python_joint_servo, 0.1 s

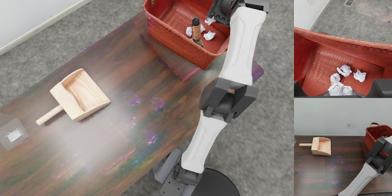R joints -73 138 143 -58 -12 11, 529 209 153, 51 38 -77, 26 -92 -28, 39. Camera 13 162 757, 21 13 -97, 55 -84 0
arm.servo_j([-1.271, 2.412, 2.504, -1.004, -0.212, 0.187])
arm.gripper.move(0.039)

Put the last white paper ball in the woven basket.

arm.servo_j([-1.234, 2.479, 2.488, -1.013, -0.129, 0.273])
arm.gripper.move(0.033)
